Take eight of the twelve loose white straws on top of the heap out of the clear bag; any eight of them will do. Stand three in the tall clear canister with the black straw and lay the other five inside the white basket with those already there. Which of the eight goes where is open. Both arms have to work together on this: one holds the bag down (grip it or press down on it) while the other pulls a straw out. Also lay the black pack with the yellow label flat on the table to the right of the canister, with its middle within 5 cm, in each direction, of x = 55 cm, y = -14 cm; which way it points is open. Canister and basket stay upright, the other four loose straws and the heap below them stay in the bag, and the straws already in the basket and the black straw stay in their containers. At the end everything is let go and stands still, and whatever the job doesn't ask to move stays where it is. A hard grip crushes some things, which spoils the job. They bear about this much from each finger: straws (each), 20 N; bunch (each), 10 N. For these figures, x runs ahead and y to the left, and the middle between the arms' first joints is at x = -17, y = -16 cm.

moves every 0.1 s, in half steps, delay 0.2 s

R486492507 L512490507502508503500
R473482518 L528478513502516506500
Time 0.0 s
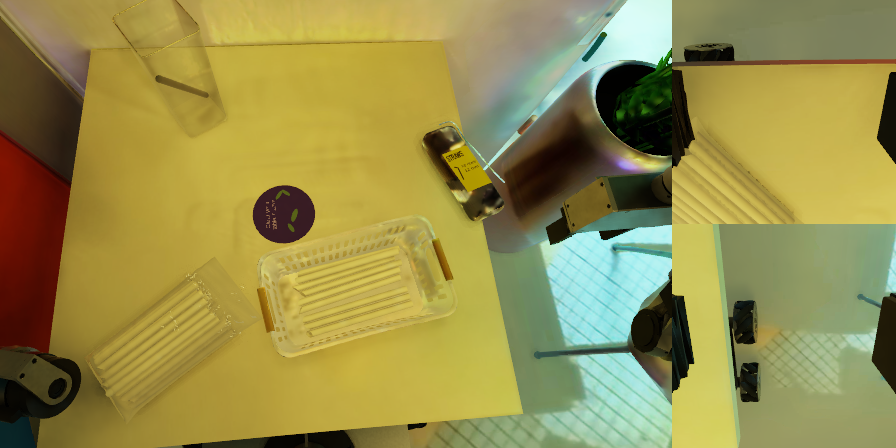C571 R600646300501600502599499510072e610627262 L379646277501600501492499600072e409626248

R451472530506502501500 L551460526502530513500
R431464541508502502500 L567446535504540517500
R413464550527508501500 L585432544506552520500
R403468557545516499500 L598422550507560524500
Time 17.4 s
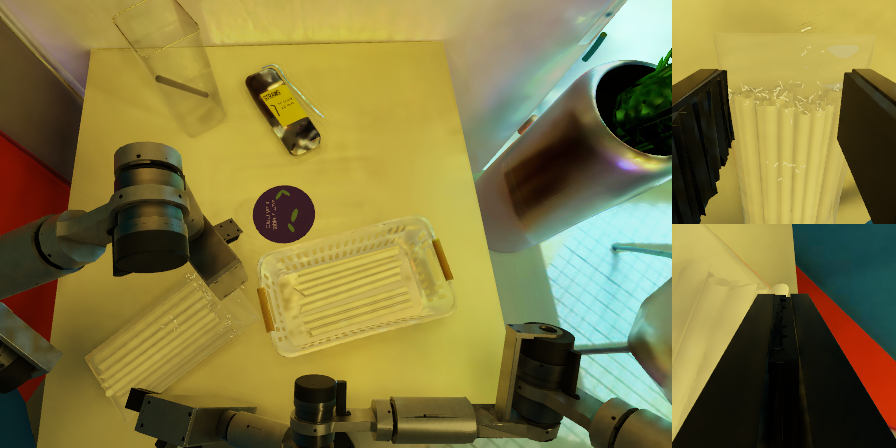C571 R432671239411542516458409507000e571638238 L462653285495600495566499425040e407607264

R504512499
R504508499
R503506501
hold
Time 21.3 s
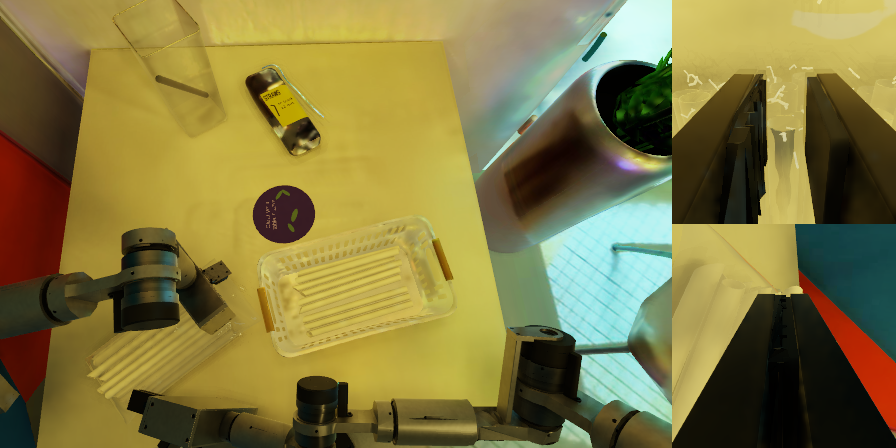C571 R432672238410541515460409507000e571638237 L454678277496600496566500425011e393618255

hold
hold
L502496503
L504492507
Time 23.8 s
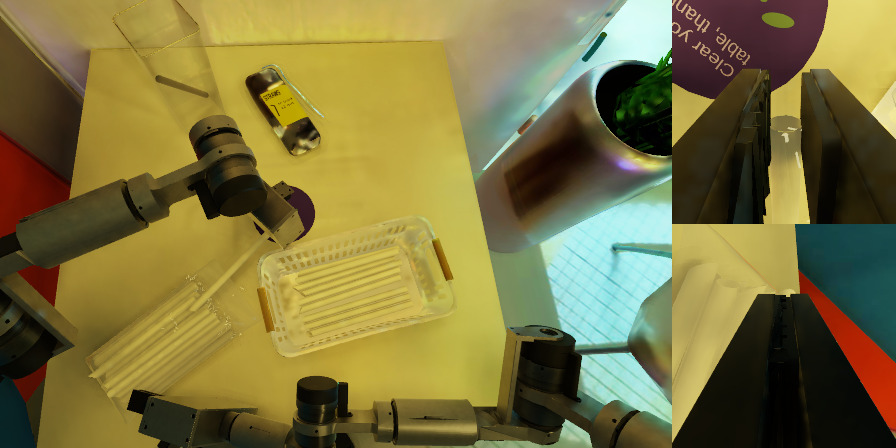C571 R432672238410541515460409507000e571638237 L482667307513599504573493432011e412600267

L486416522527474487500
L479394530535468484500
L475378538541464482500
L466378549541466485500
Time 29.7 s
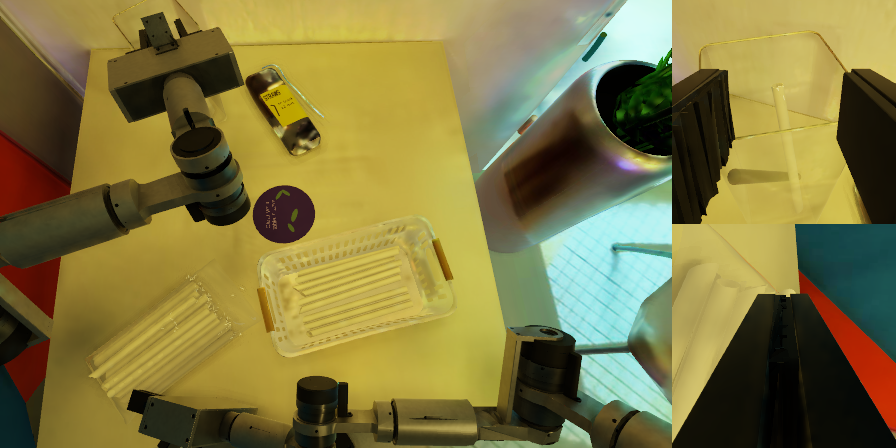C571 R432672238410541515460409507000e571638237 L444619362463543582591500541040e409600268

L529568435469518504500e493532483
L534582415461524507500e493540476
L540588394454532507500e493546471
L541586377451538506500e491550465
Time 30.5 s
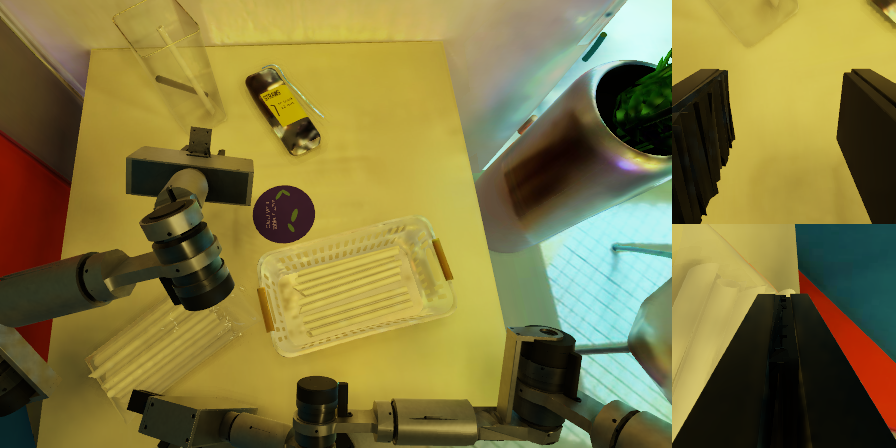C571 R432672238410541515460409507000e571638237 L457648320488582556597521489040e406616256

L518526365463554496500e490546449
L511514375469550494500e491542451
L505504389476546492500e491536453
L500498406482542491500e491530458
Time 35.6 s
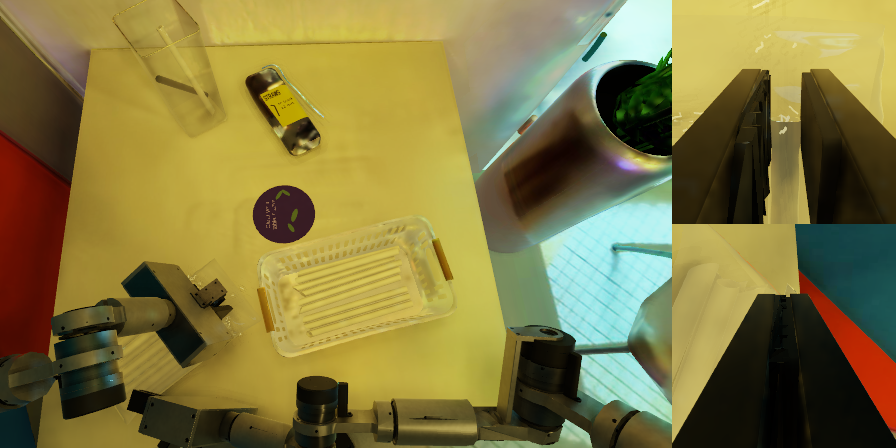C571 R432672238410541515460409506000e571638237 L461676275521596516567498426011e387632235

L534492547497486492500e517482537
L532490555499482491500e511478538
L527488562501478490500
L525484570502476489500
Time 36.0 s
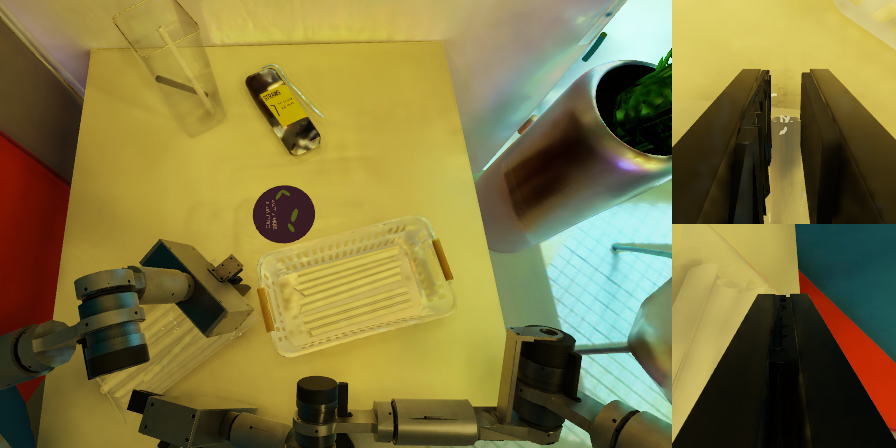C571 R432672238410541515460409506000e571638237 L469674284525595517575492434011e392629241

L524482573505474489500
L521480568505474489500
L519482562506478491500e506478530
L516486545506484494500e497478528
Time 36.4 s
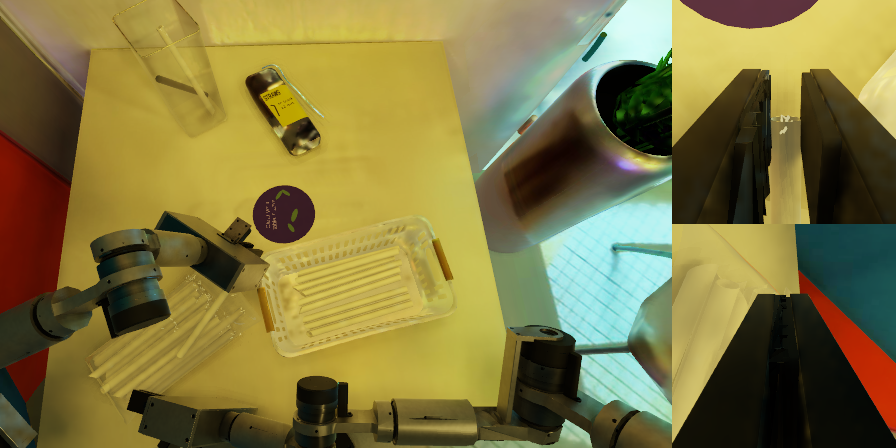C571 R432672238410541515460409506000e571638237 L473671299529592525585487449011e395626246

L507490532505490497500
L504494514
L501498504
hold
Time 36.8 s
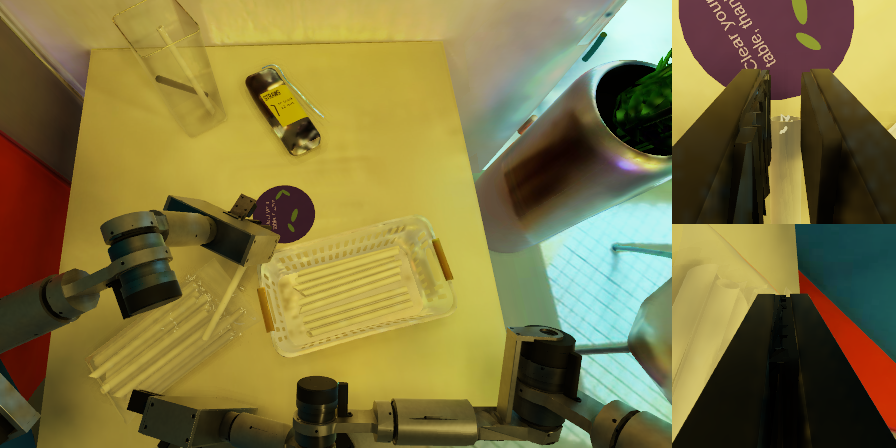C571 R432672238410541515460409506000e571638237 L476669306530591530589485456011e396624249

hold
L503482501501500504500
L506464501500500507500
L514430503502500511500
L516408502504500517500e542438559
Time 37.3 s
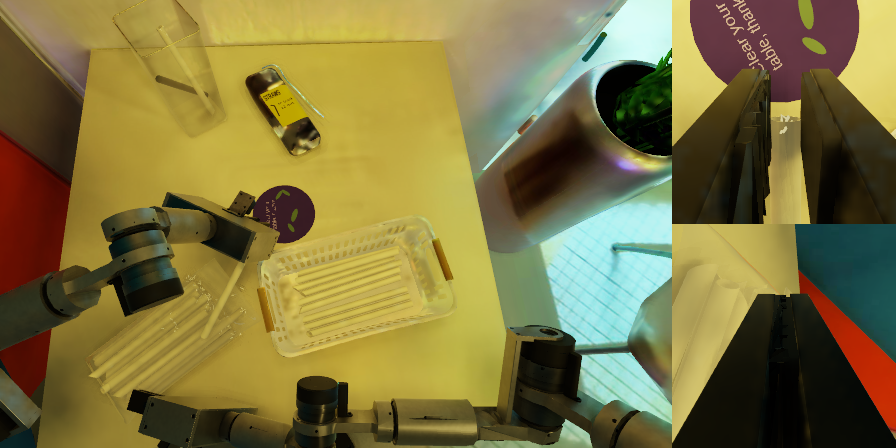C571 R432672238410541515460409506000e571638237 L476665307527591530589488456011e399620252

L551406497506514513500e554424563
L581416492507528510500
L606450482505538504500
L620476478504546499500
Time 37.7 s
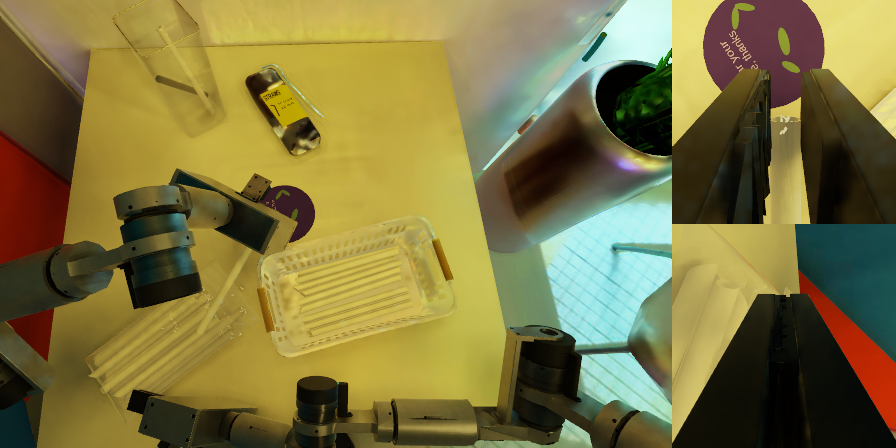C571 R432672238410541515460409506000e571638237 L485647305521593531585498448011e409609261

L620488475503548498500e553444518
L620488475502546496500e553438518
L615490478503546498500
L619488473505548497500
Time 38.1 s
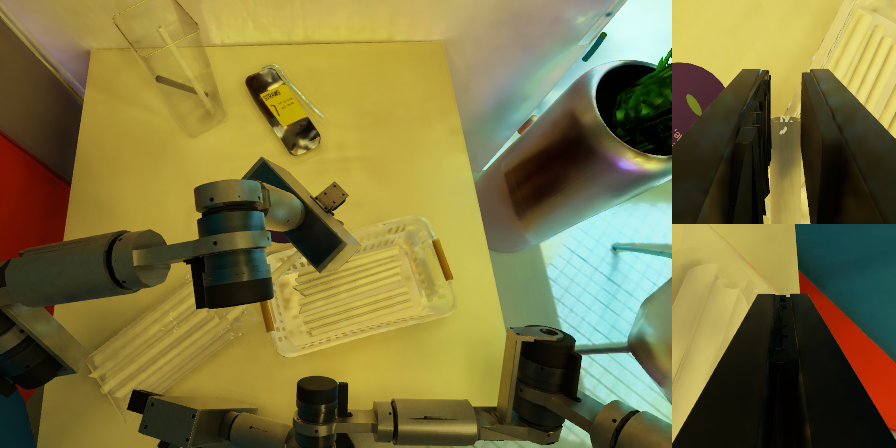C571 R432672238410541515460409506000e571638237 L511644300532592523562498422011e423598264

L608512474503544498500
L597538476502538499500e562430492
L552570487502520499500e531458496
L508590504503506501500
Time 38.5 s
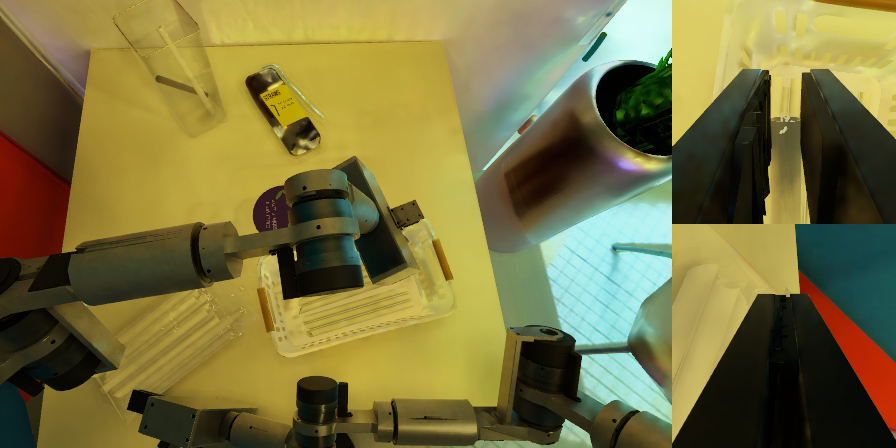C571 R432672238410541515460409506000e571638237 L535648294541590512532498405011e435589263

L492600498
L492592498
L493568497
L494546502
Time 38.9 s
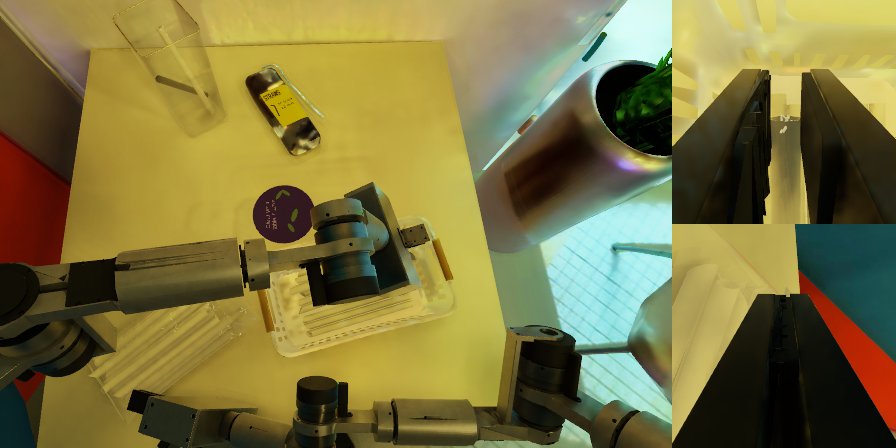C571 R432672238410541515460409506000e571638237 L536666294542590512530499405011e439587261

L498522501
L497506502
hold
hold
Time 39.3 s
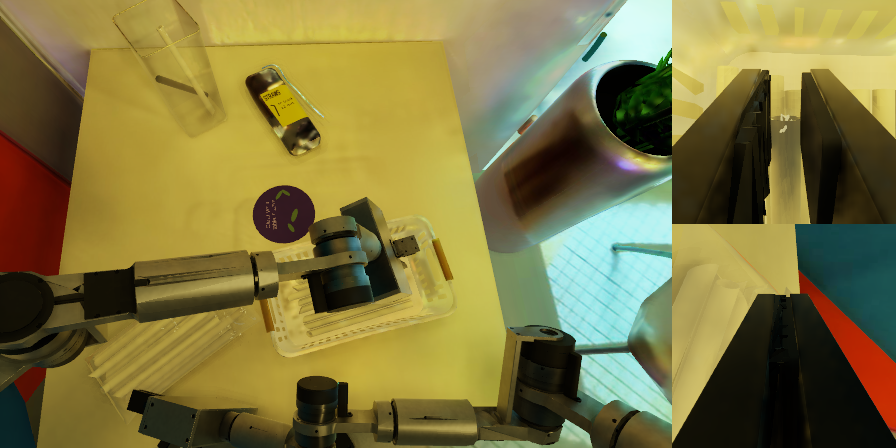C571 R432672238410541515460409506000e571638237 L535673294541590512530499405011e440587260

hold
hold
L500500500500500500512
L500500500500500500512
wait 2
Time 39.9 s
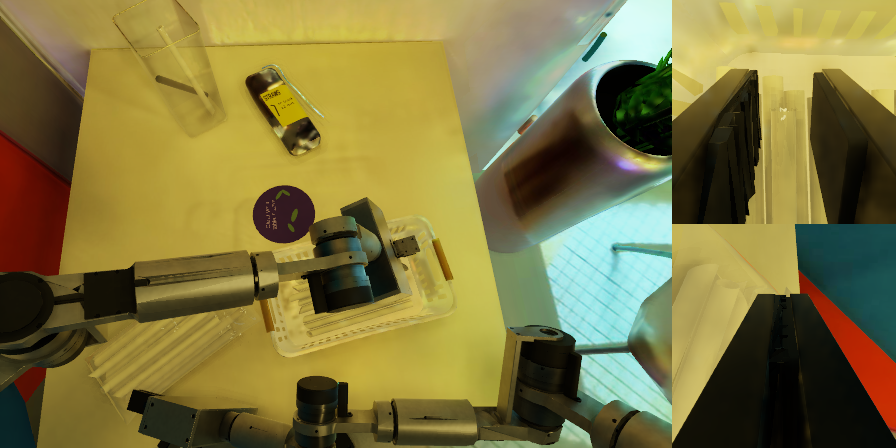C571 R432672238410541515460409506000e571638237 L535673294541590511530499405023e440587260

hold
hold
L497482499
L494466499
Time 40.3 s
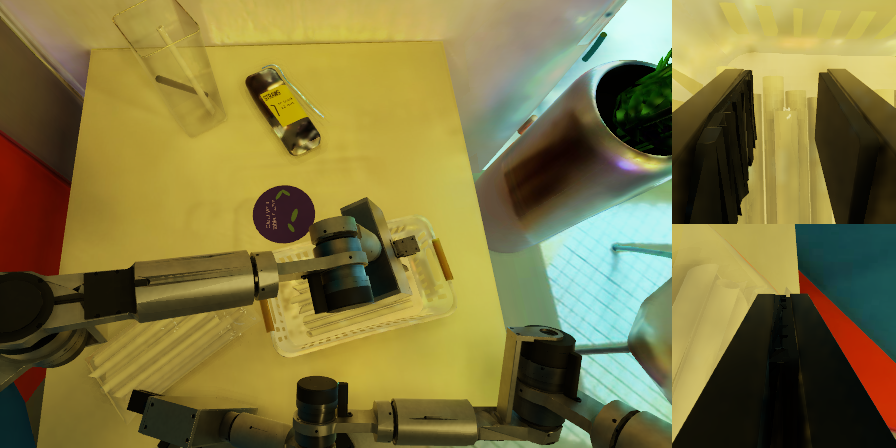C571 R432672238410541515460409506000e571638237 L535673294541590511530499405023e439586261

L487438499
L481418496
L471414496502500499517
L463418491502500499517
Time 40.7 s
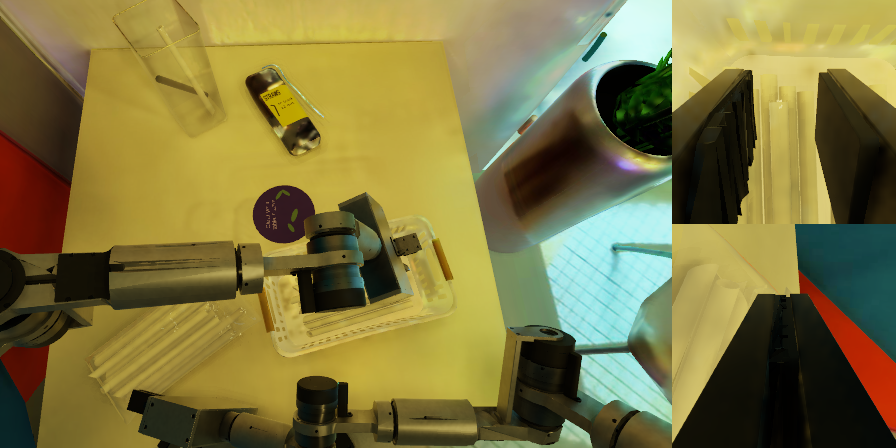C571 R432672238410541515460409506000e571638237 L533661292541591511529498404023e434580266

L468440495e460452527
L479458497e475462517
L487480499
L496494501
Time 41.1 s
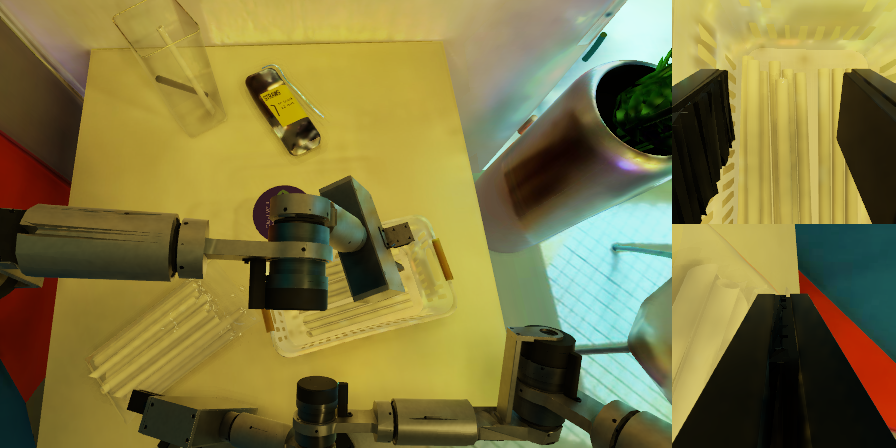C571 R432672238410541515460409506000e571638237 L526648291541590512529499404040e426572272

L500500500
hold
hold
hold
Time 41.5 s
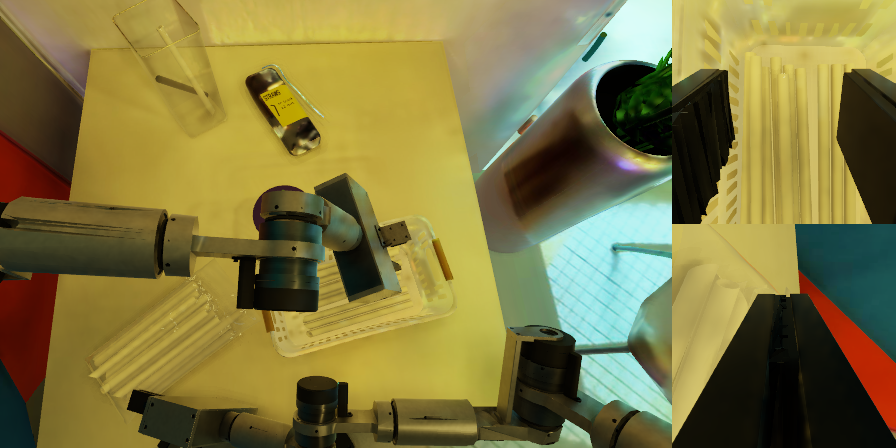C571 R432672238410541515460409506000e571638237 L526647290541590512529499404040e425572273

hold
L499502498e500502500
L490504492498500504500e499512498
L478506486498500508500e496524498
L471506481497500509500e491536497
L462506479495500511500e488546496
L451504484494496513500e486554493
L439502488494494513500e483560489
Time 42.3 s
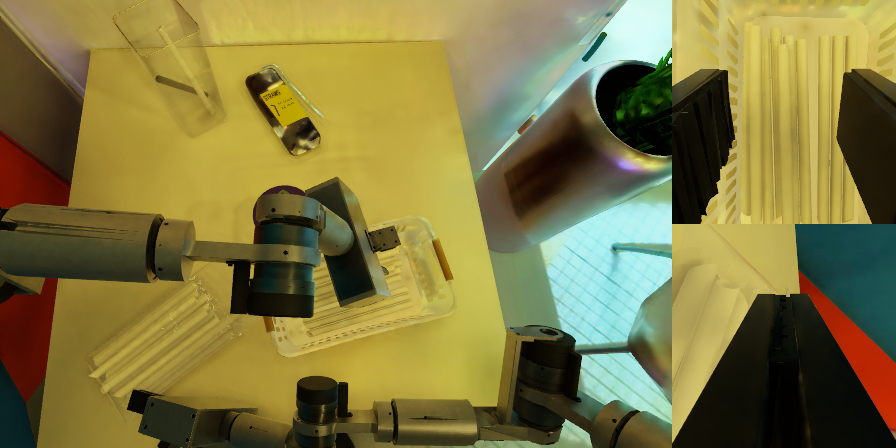C571 R432672238410541515460409506000e571638237 L519648288534593510530500405040e423578272

L429502494494490513500e479566487
L417504502494486516500e481568482
L408504506491482516500e482568476
L399508507489478517500e479568473
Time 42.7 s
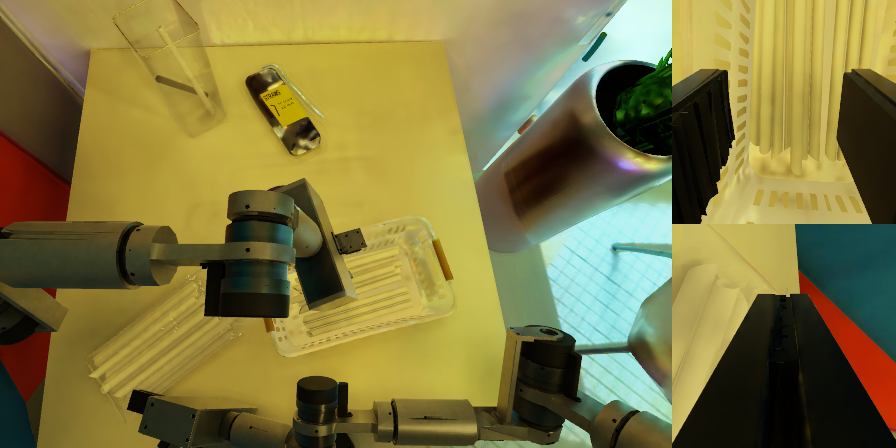C571 R432672238410541515460409506000e571638237 L503648287521597509536501407040e419591269

L392512504489476517500e480566470
L389514499488476518500e480562470
L393516494487474516500e482554469
L404516489487476513500e484548472
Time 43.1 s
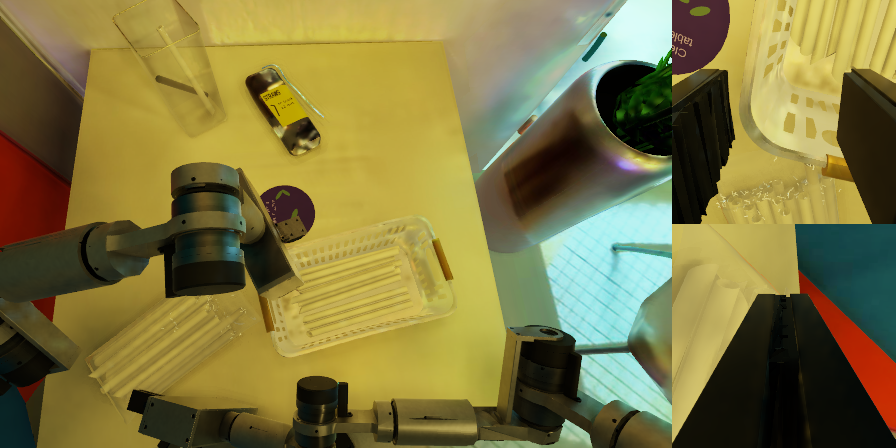C571 R432672238410541515460409506000e571638237 L479650289506600505552501414040e415604264

L417514488489480512500e488538474
L437510489489486509500e492528481
L466508492493492504500e495516489
L488504496e498506497
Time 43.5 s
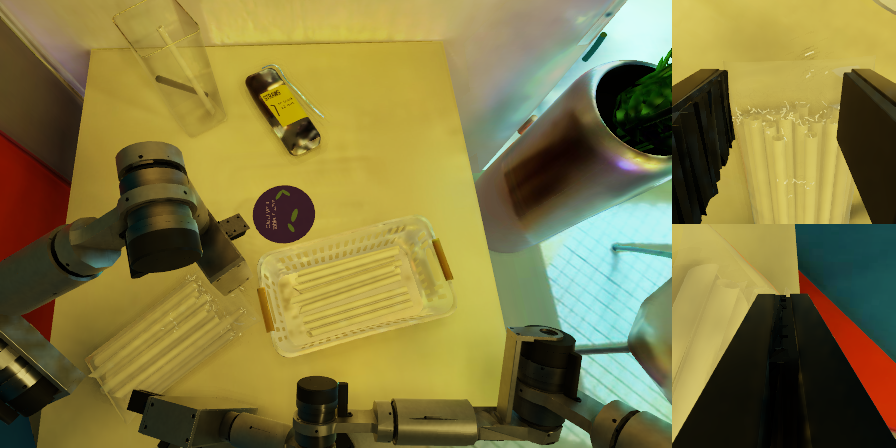C571 R432672238410541515460409506000e571638237 L461653287496600497564500423040e412612259

hold
hold
hold
hold
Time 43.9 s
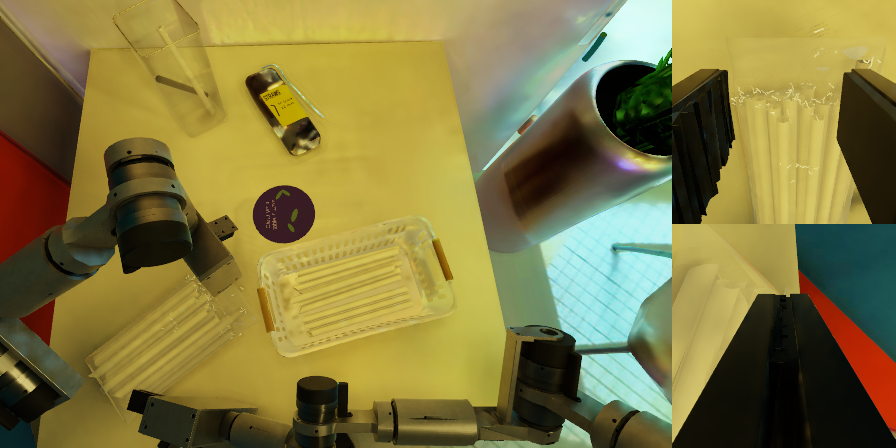C571 R432672238410541515460409506000e571638237 L460653287496600496565499424040e411614258

L496516498500500500481
L493530493500500500481
L487552487498500501494
L483570485e455518489
L479576483e447518489
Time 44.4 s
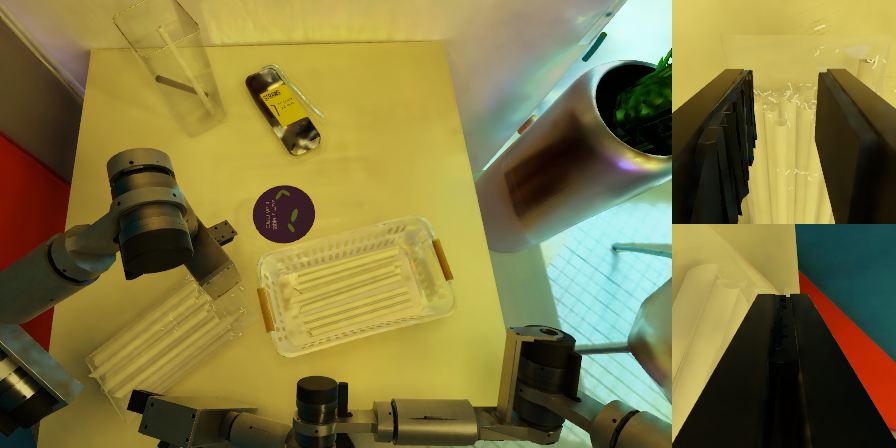C571 R432672238410541515460409506000e571638237 L459659285496600495565499424022e408617256

L473574484
L480554484
L483534485
L488522489e473502499
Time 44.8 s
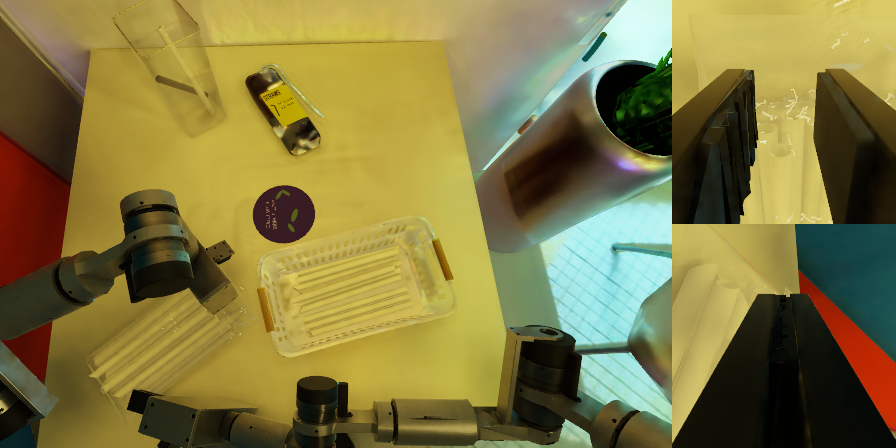C571 R432672238410541515460409506000e571638237 L454674282496600494565499424022e401621253

L486516490e472496504
L489508495
L497502499
hold
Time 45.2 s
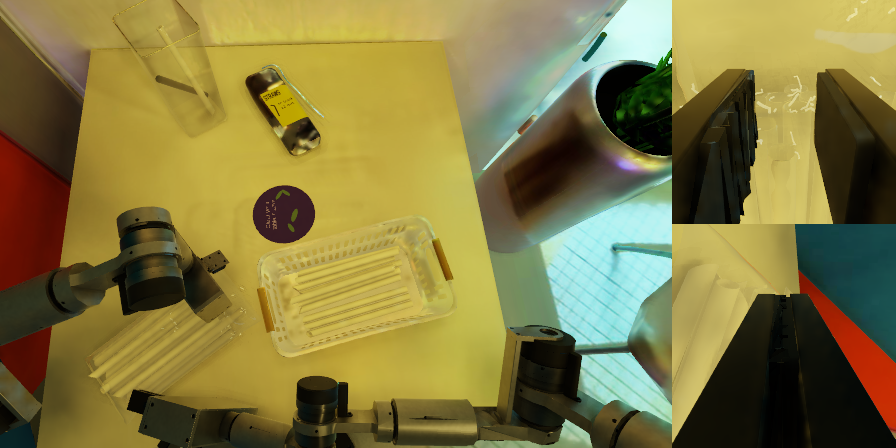C571 R432672238410541515460409506000e571638237 L452677280496600495565499424022e397622251

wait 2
L495502496
L490502492
L489500491
L490500492
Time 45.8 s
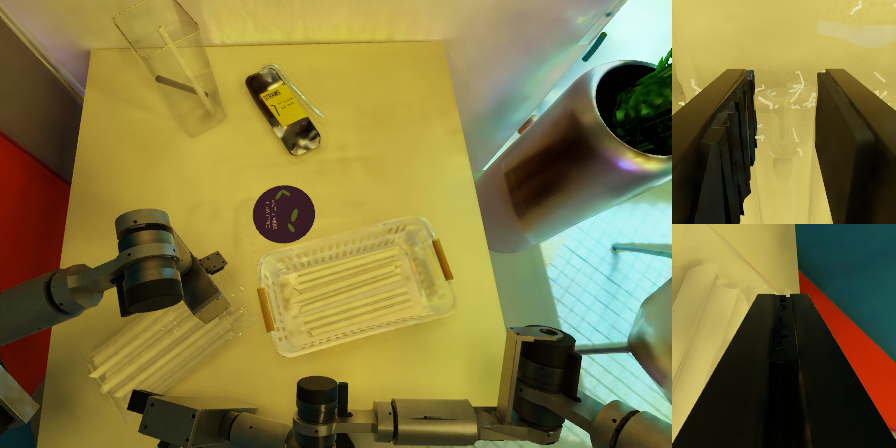C571 R432672238410541515460409506000e571638237 L452677279496600495565499424022e396622251

L490500492
L489500491e481496503
L494506494e483494507
L497510499
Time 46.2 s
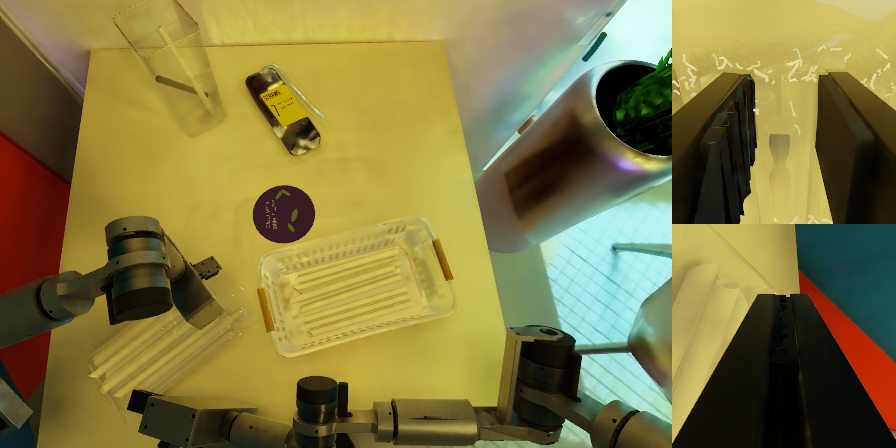C571 R432672238410541515460409506000e571638237 L449677277496600495565499424022e394623250

L500506500
hold
L500500500500498500488
L500500500500498500488
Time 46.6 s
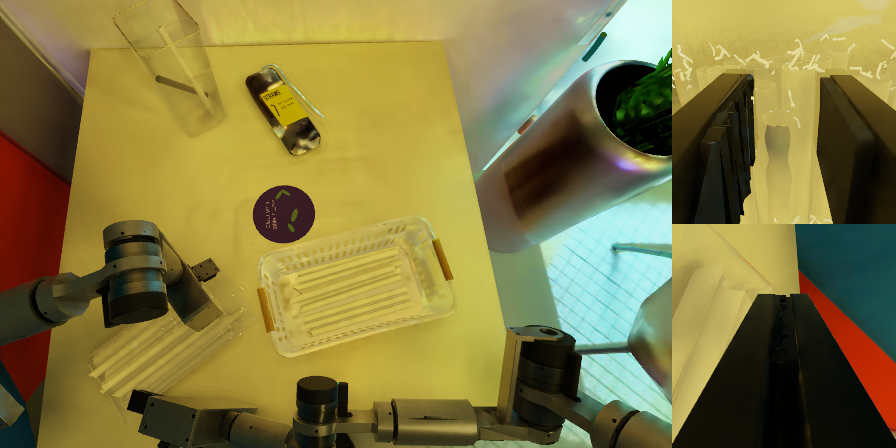C571 R432672238410541515460409506000e571638237 L449678277496600495565499424022e392622251

L500500500500500500495
hold
hold
hold
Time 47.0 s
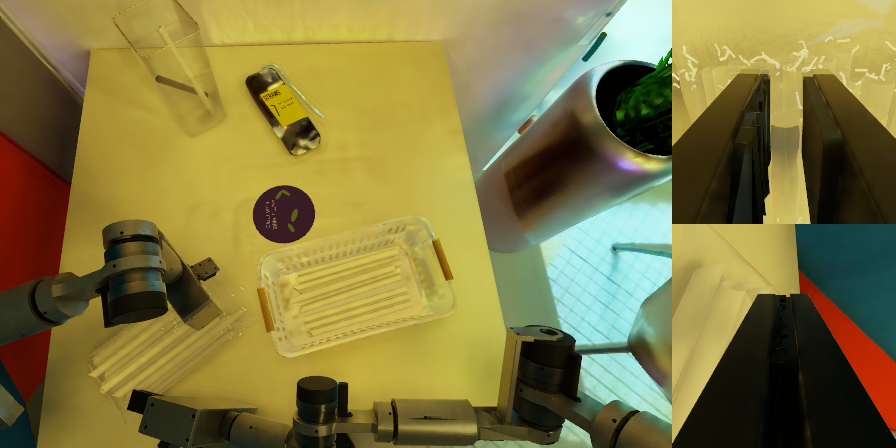C571 R432672238410541515460409506000e571638237 L449678278496600495565499424011e392622251

L502498503
L506494506
L513492516502498499500
L520492523
L527492530502498499500
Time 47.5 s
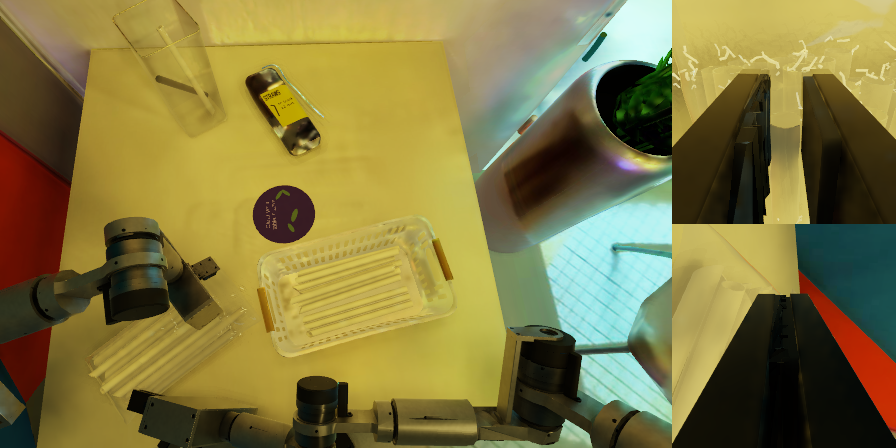C571 R432672238410541515460409506000e571638237 L450677279496600495566499425011e393621252

L534494537503496498500
L540494543e527468530
L542494544502498499500e530462535
L545490549503496498500
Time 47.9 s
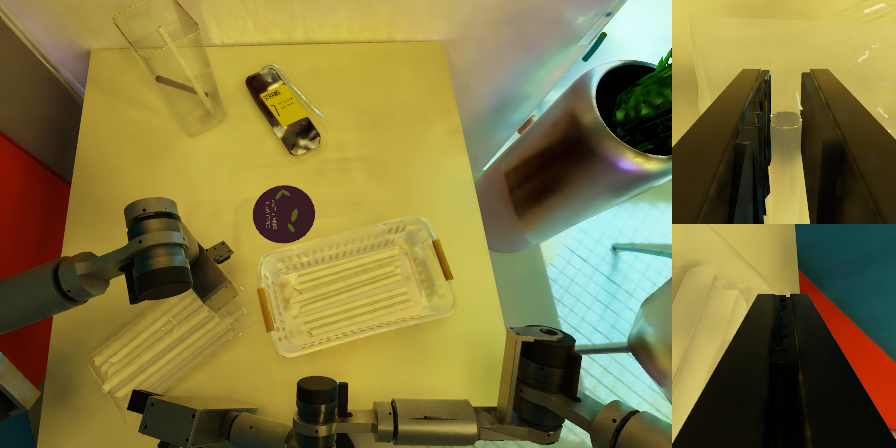C571 R432672238410541515460409506000e571638237 L457676286497600496568499426011e399617256

L552488552505496497500
L557484556506498494500
L559480559507498493500
L554478556509496492500
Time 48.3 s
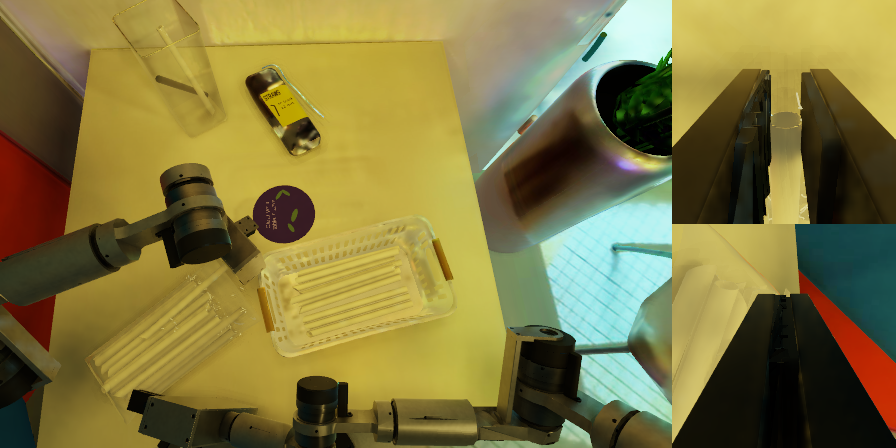C571 R432672238410541515460409506000e571638237 L469674299501600500570500428011e409608262

L550476551509496492500e526456521
L537482538507498493500e516460521
L522484529507498496500
L510492515
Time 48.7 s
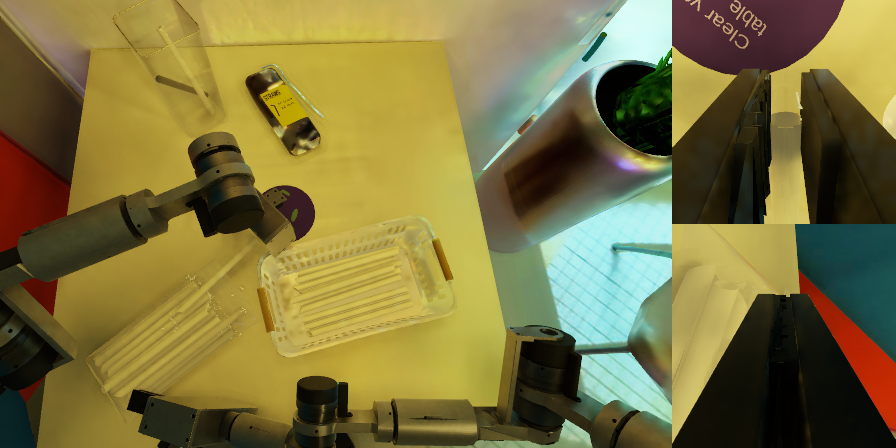C571 R432672238410541515460409506000e571638237 L479670308507600506571499429011e414603265

L502498503
hold
hold
hold
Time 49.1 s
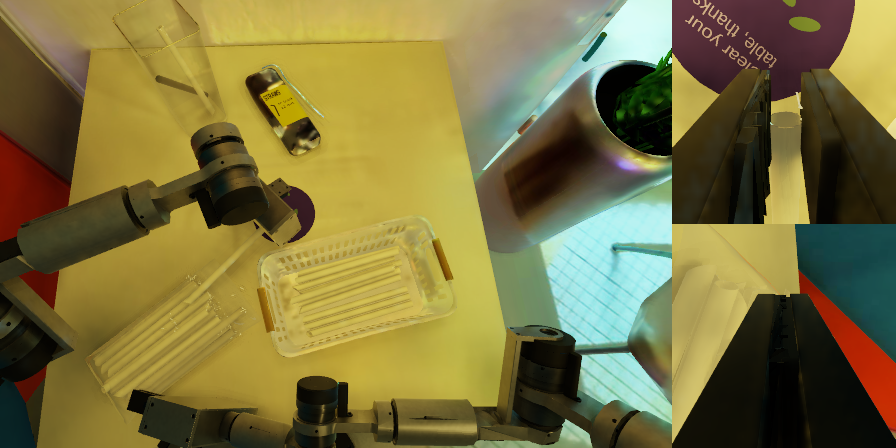C571 R432672238410541515460409506000e571638237 L479669310507600507571499430011e414601266

hold
L498482504505494497500
L497466509510490493500
L489438517518482488500
L486414522527474482500
L479392533534470479500e433496511
L473376539538466477500e445490511
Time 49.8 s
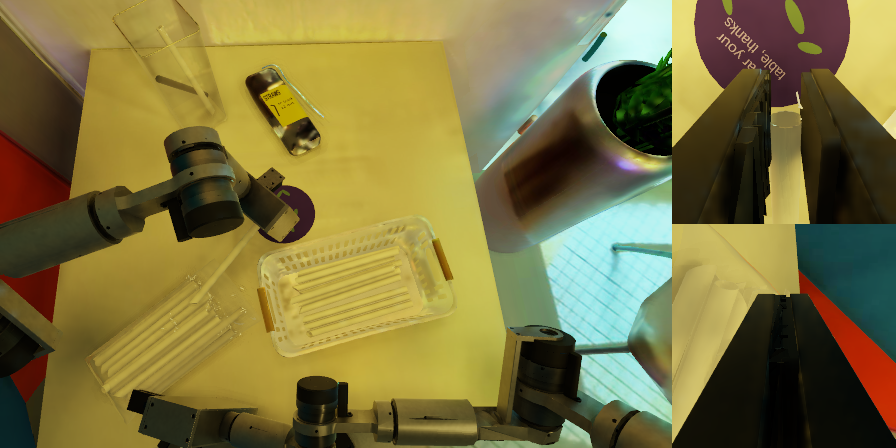C571 R432672238410541515460409506000e571638237 L478656312514597522580501441011e407601267

L464374550538464482500
L458380559536464486500
L451388571532466491500
L444394578528466496500
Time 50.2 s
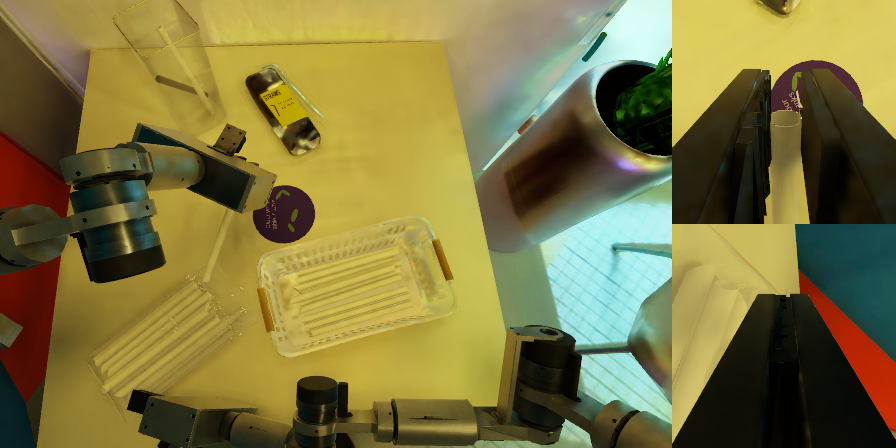C571 R432672238410541515460409506000e571638237 L471631323517584551594503465011e398599269

L441400580528466498500
L440402583526468499500
L447414572522472500500
L456426560520476501500
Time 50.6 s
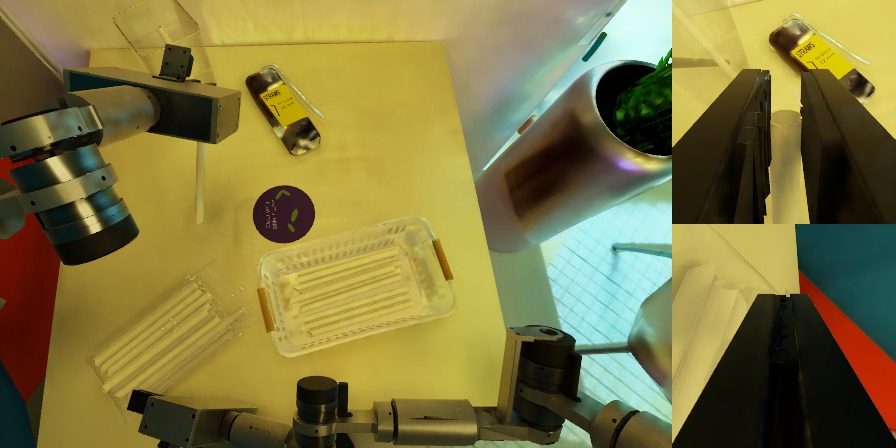C571 R432672238410541515460409506000e571638237 L458609340503572570599505491011e397591273

L470450542514484500500
L480466528510488501500
L490482514504494499500
L498494504
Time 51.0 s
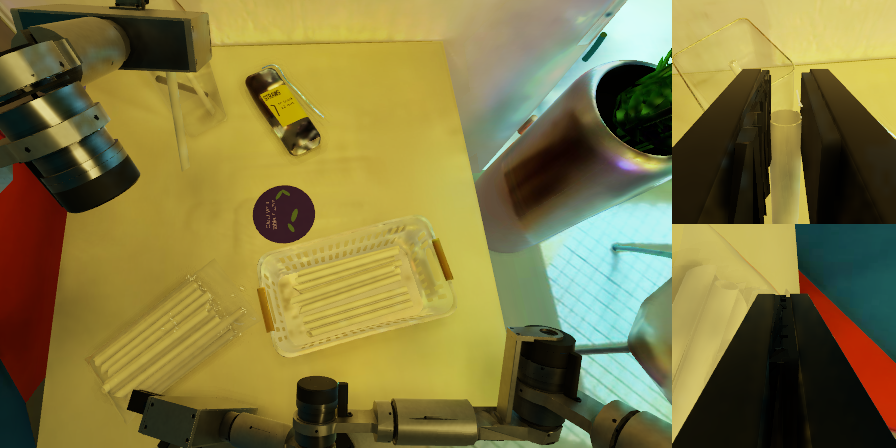C571 R432672238410541515460409506000e571638237 L451598350492564577600505505011e397585275

hold
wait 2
L492488510503496501500
L484476520507492500500
L474456537512484499500
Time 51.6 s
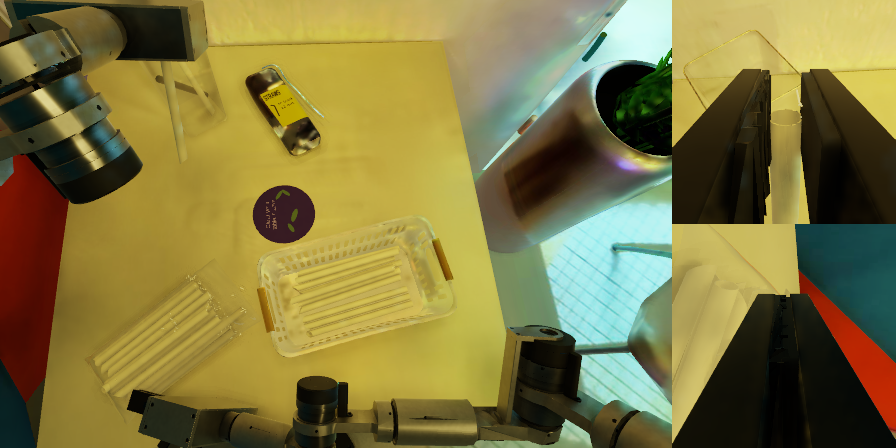C571 R432672238410541515460409506000e571638237 L450597351491563577600506507011e398583276

L463442549514480500500
L453424563522476500500
L444414575524470501500
L442428586526472499500
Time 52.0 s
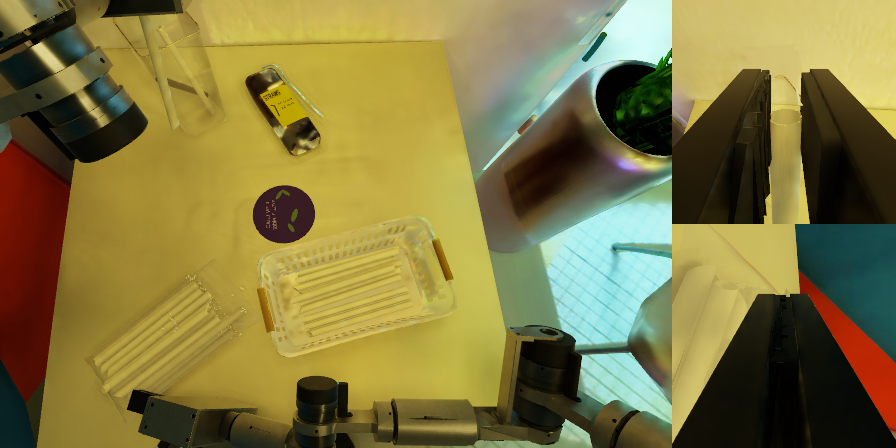C571 R432672238410541515460409506000e571638237 L442585361480554582598503522011e399578277

L441442592528476498500
L442470596527480497500
L446488599526486495500
L466532564518490498500
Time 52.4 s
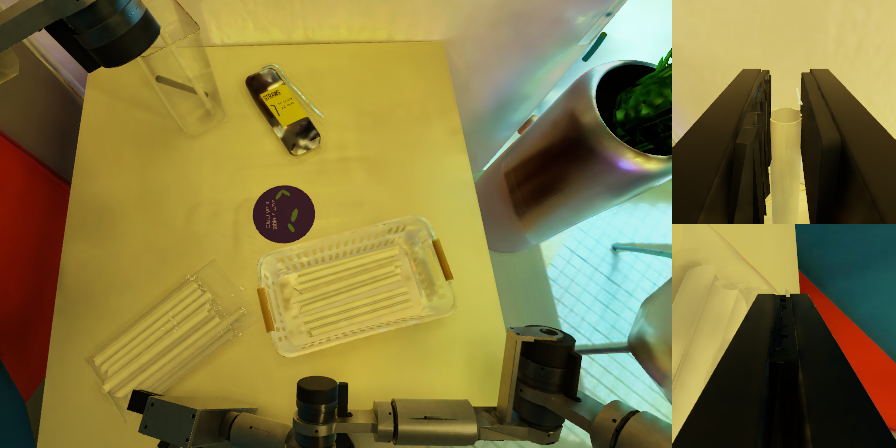C571 R432672238410541515460409506000e571638237 L428573385464535587591493540011e403573278

L487566530510494501500
L507586507
L512588489
L517590486
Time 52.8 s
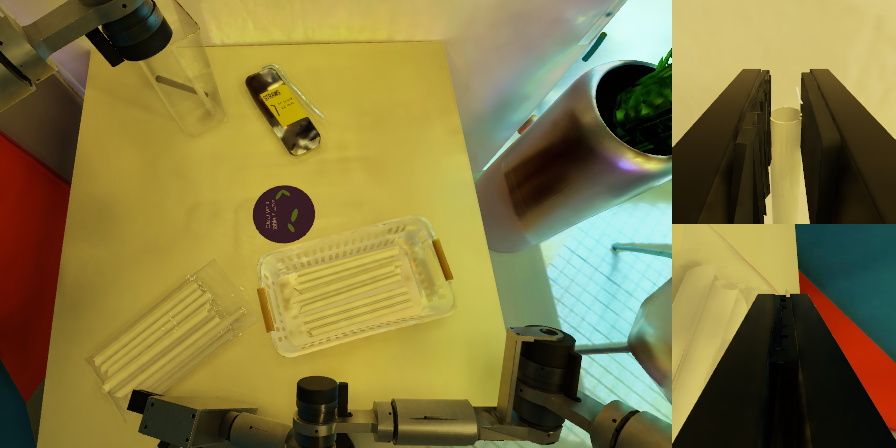C571 R432672238410541515460409506000e571638237 L426583391461529587590489543011e405577277

L517590486
L518590483
L518590483
L517590486
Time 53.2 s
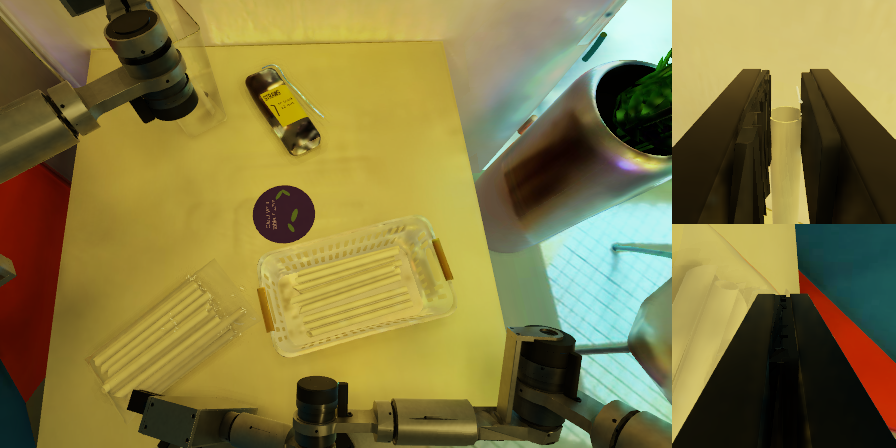C571 R432672238410541515460409506000e571638237 L429602388461529587590489543011e407586274

L517590486
L514574486
L511560488
L509546492
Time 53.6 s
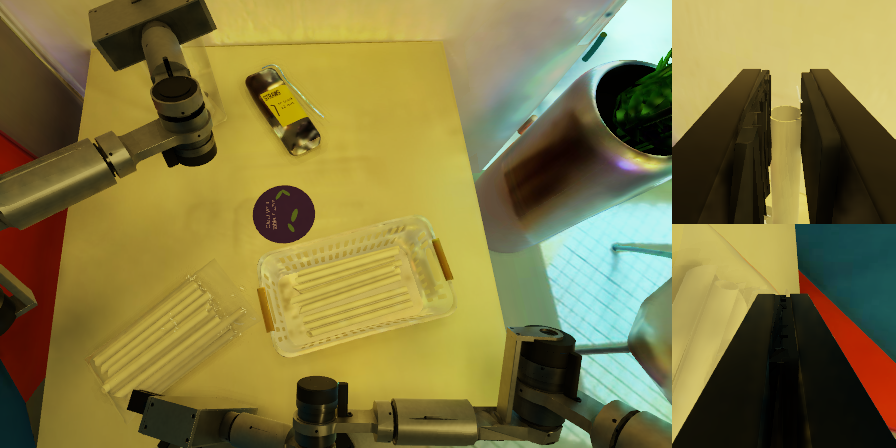C571 R432672238410541515460409506000e571638237 L433621385461530587590490543011e410594270

L507536493
L505518497
L502506499
hold
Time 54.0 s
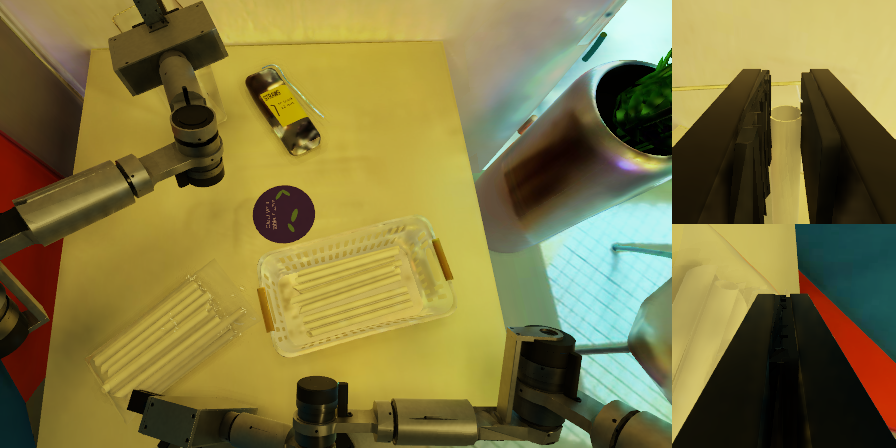C571 R432672238410541515460409506000e571638237 L434627383461530587590490543011e412597268

hold
L500500500500500500512
L500500500500500500512
hold
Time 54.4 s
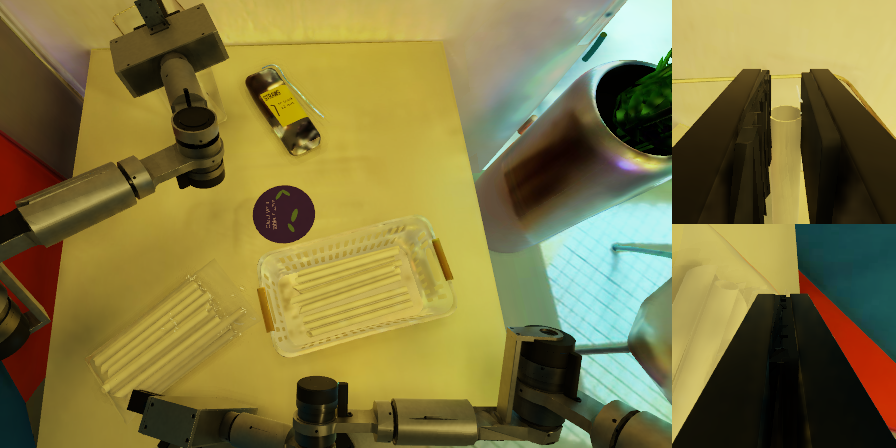C571 R432672238410541515460409506000e571638237 L434627383461530587590490543019e412597268

hold
hold
hold
L503488491
